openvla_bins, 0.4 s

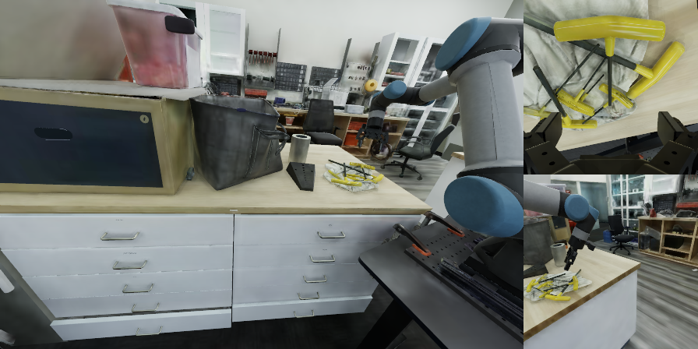R 563 -138 928, -26 96 -11, 94 23 -27, 85. Camera 386, 9 -89 -45

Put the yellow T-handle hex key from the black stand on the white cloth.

done
